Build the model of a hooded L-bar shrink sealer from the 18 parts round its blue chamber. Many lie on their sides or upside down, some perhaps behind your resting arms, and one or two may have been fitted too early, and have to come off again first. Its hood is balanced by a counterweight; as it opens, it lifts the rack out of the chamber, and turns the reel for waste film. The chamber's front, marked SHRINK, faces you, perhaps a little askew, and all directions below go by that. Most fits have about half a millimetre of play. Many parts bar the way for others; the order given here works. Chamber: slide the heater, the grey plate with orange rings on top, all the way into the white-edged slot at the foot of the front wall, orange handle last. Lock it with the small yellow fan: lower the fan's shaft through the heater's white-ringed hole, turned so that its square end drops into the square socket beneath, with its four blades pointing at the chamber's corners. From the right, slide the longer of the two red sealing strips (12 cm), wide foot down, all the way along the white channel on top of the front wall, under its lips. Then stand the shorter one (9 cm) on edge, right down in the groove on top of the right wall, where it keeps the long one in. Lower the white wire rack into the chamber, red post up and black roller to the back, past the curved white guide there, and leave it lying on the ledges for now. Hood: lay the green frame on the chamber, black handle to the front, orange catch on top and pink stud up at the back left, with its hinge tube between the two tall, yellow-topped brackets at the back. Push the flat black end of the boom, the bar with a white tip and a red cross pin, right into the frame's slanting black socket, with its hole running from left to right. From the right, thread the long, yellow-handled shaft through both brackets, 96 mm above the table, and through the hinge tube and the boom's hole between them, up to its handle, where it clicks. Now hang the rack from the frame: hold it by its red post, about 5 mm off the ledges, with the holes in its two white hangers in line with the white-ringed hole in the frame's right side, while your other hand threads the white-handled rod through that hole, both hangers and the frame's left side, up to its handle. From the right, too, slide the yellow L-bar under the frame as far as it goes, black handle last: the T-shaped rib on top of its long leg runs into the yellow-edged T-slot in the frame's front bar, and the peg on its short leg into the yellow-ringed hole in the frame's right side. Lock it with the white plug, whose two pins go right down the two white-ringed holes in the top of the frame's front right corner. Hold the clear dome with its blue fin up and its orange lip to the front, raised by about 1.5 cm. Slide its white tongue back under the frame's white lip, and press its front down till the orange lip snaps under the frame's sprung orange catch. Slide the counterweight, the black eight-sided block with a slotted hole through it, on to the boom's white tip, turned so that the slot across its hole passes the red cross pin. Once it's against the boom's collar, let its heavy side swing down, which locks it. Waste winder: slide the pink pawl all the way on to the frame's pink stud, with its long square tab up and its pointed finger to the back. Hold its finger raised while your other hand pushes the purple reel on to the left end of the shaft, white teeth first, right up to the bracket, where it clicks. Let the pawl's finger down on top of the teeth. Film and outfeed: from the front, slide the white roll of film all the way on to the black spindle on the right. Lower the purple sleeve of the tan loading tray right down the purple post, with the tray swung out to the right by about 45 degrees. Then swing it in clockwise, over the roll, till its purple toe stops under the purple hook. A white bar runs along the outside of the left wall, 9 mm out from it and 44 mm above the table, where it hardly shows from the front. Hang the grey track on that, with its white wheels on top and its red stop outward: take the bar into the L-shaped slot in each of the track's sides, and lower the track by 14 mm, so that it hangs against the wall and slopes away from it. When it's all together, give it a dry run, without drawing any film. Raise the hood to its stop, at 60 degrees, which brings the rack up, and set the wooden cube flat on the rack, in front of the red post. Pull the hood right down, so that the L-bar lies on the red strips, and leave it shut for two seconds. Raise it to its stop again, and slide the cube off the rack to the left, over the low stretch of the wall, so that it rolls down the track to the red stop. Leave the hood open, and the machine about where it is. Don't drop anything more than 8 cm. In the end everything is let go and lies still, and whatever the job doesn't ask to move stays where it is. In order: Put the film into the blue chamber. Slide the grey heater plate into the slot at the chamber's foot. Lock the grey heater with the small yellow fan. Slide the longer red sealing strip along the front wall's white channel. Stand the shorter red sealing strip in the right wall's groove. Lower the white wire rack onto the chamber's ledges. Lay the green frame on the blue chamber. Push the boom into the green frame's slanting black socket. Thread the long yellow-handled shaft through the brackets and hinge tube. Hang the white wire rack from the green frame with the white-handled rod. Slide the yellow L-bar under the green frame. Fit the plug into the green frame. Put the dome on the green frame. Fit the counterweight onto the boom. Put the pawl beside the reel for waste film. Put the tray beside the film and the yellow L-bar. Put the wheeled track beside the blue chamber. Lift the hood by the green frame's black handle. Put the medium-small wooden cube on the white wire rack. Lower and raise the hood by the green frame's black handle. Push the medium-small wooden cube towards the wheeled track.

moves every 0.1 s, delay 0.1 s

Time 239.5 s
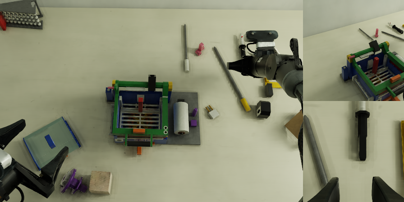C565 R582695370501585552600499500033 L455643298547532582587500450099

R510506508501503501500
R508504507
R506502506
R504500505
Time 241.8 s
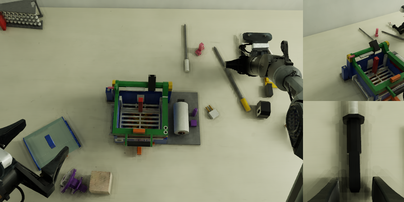C565 R585710380502585552600500498022 L455644298547532582587500451099

R498500501499500500493
R498500499
R498502497
R498502496
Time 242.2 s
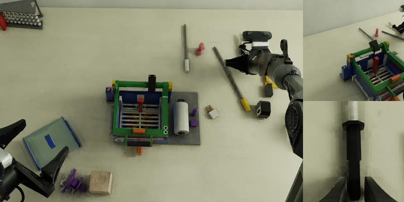C565 R585709381502585553600500497019 L455644298547532582587500451099

R498502497498499500490
R498502497499499500490
R498501498
hold
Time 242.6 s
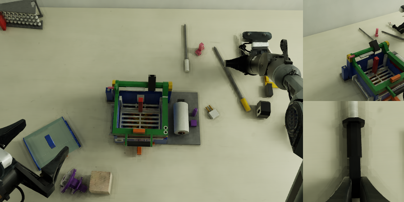C565 R585709381502585552600500497010 L455644298547532582587500450099

hold
hold
R500501499500500500490
R500501499500500500490
R500501499500500500491
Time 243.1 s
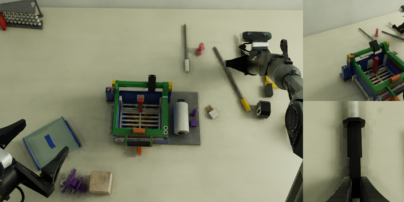C565 R585709381502585552600499498010 L455644298547532582587500450099

hold
hold
R500491499
R500482498
R500470498
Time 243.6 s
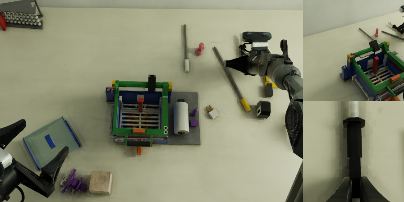C565 R585708380501586551600500498010 L455644298547532582587500450099

R500458500
R500464503
R501474506
R502483507
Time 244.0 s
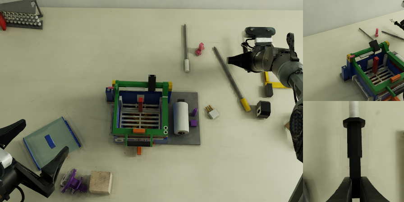C565 R584702379501586550600500498010 L455644298547532582587500451099

R502488506
R501487506
R501487507
R501489506
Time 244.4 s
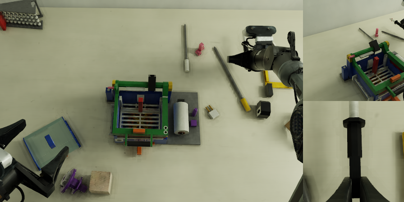C565 R585700379501586551600500498010 L455644298547532582587500450099

R501492504
R500496502
hold
hold
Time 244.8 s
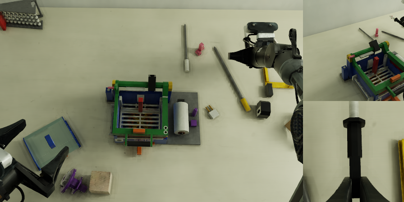C565 R585699380502585552600499498010 L455644298547532582587500450099

hold
R490496497500499501491 L503501501497501498500
R480491495500497501491 L507501503494501497500
R469486491500496501491 L510503504490501495500
R462486487499495501491 L511503505488500494500
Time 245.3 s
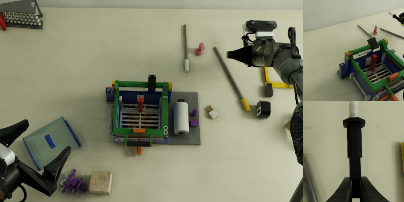C565 R580695380500585553600500500010 L457645299548536580587495450099

R460487483498495501491 L511505505486500494500
R460488481498494501491 L512506504485500494492
R461489479498494500491 L513506503485500494492
R462489479499495500491 L513506503486500493500
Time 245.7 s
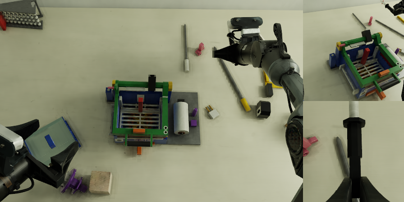C565 R565688376495584554600501507010 L461649301550547573586481454092

R463489477499495500491 L513506503486499493488
R464490476498495501491 L514505503486499493488
R465490475498494500491 L515505503485499494494
R465491473498494500491 L515505502485499493489
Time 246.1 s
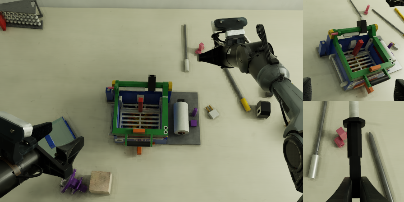C565 R555683370492584554599502512010 L464651303551554567586470459080

R466492471498494500491 L516505501485499493489
R467493470498495500491 L516505501485499493494
R469494468498495500491 L517505502485499493488
R469495467498495499491 L517505501485499493488
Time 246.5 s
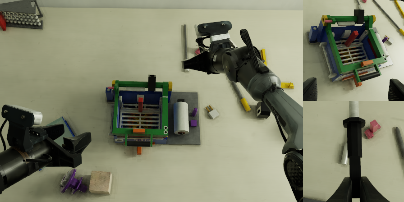C565 R543678362488584553598502519010 L469654304553561559585458467064

R470495467498494499491 L517505501485499493494
R471497465498494499491 L517504501485499492488
R473498464497494499491 L518504502485498492489
R474498463497494499491 L518504502485498492494
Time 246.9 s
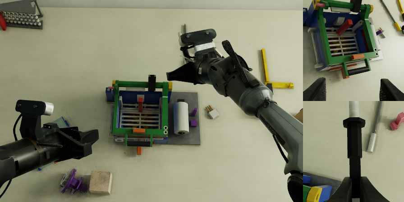C565 R531673351484584552596502526010 L475658305557567548581446478048

R476500461497494498491 L517504503486498493488
R477501459497494498491 L517503502485498493488
R479502459497494498491 L518503502485499493494
R481504458497494497491 L518502503486498492494
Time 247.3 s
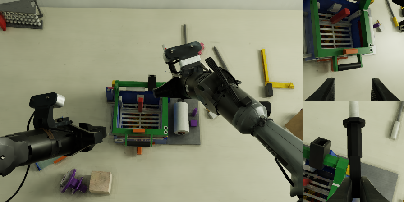C565 R522671338481585549594502533010 L480661306560571538578439491035

R483505458497494497491 L518503503486498492494
R484505457497494496491 L518503503486498492500
R487506456498495496491 L518502504485498492500
R489507455498495496491 L518502504485497492500
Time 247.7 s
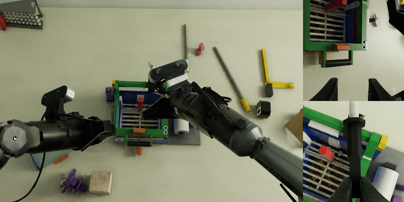C565 R517670327480586547592501539010 L484663308563572530574433503031

R491508455498494496491 L518501504486497491500
R494509457498494496491 L517501504487498492500
R497509462498495496491 L516500504488498492500
R499508467499496496491 L514499503490499493500
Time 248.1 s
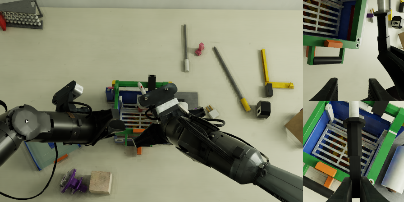C565 R512671312478587545589499545010 L490665310568570521568429517031

R501508473499497496491 L511498502491499494500
R502508478499497496491 L510497501493500495500
R503508485499498496491 L508497499495500496500
R503507491499499497491 L509497500494500496500
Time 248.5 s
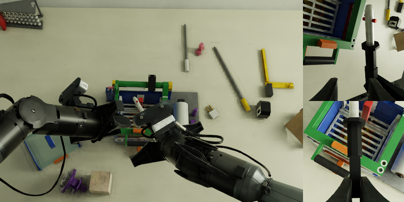C565 R511671306478587544588498548010 L492666311570569519565428524031

R504507495 L509497501494500496500
R504507497 L510497501493500495500
R504507497 L510498501493500495500
R504507498 L510498501493499495500
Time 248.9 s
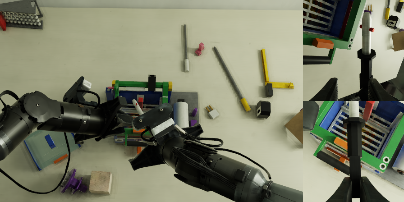C565 R511671305478587544588498548010 L494667312572568515562428531031

R504507498500500497491 L510497501493499495500
R504506498 L508496500495500495500
R502504499 L506495499497501496500
R501502500 L504494498499502498500
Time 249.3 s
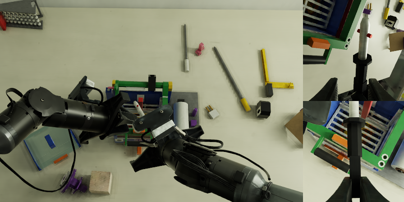C565 R512672305480587544588496548010 L496668313573567513559428536031

L503494497
L503494497
L503495497
L502496497
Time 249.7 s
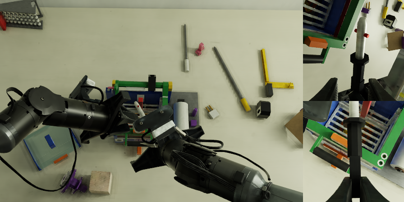C565 R512672305480587544588496548010 L496667313574566512559428535031

L501498498
L501499498
hold
hold
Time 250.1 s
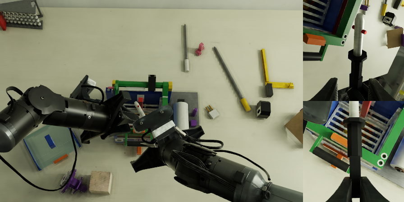C565 R513672305480588544588496548010 L497667313574566511559427535031

L505502501
L511505501501500500500
L516510502
L517512504502500500500
L516511506
L511507505
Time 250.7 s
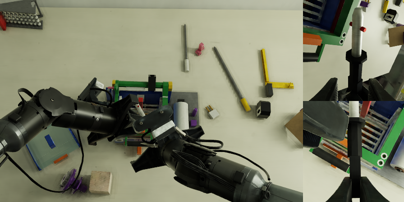C565 R513672305480588544588495548010 L502670312574566510560427533031

L509506504
L508506504
L509507504
L507506504
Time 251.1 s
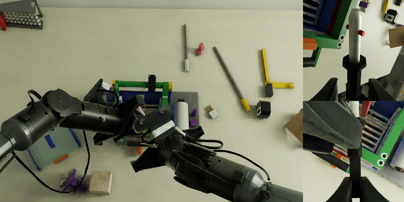C565 R513672305480588544588495548010 L504672313574566510560427533031

L507506504
L507506503
L507505503
L505504503501499501491
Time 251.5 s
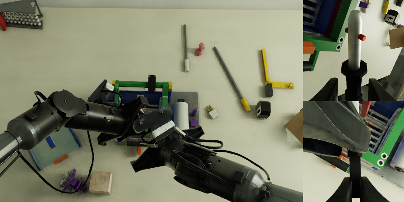C565 R513672305480588544588495548010 L506673313574566511560427533029

L503502503501499500491
L501502502501499500495
L501502502
L501502502
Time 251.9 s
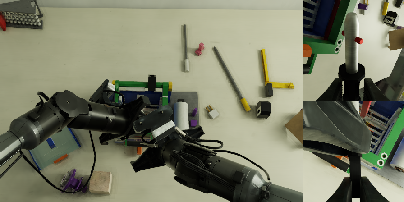C565 R513672305480588544588495548010 L506673314574566512560427533022

L500502502
L500502501500499500490
L500502500500499500490
L500502500500500500495
hold
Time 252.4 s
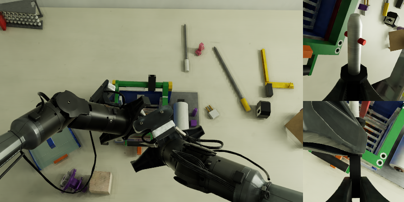C565 R513672305481588544588495548010 L507674314574566512560427533014

hold
hold
L500500500500500501486
L500500500500500501486
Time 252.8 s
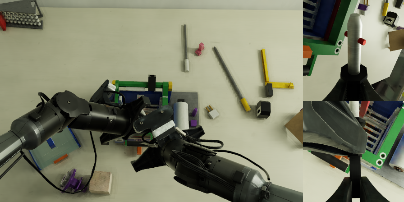C565 R513672305481588544588495547010 L507674314574566512560427533014

L500500500500500500487
L500500500500500500487
L500500500500500500487
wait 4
R499500499500500500516
R499500500500500500516
R499500500500500500512
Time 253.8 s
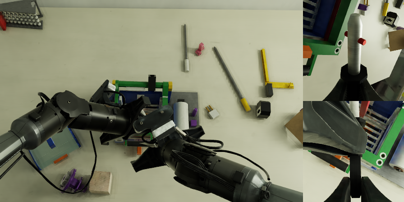C565 R513672305481588544588495548024 L507674314574566512560427533014

hold
hold
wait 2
R504489494
R507478489
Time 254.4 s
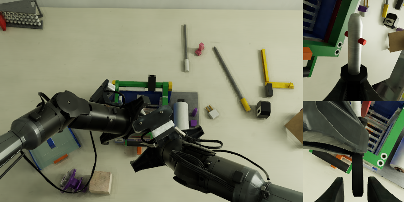C565 R512672305481588544588495548024 L507674314574566513560427533014

R510470484
R513465482
R511476487
R509487493
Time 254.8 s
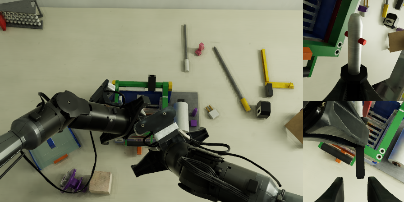C565 R514662300480587545588496548024 L507674314574566513560427533014

R507496497
R506497498
R505497499
R505497498
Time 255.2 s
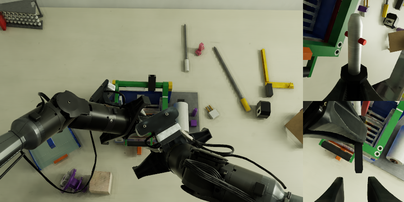C565 R514662300481588544588495548024 L507674314574566513560427533014

R504498499
R503498499
hold
hold
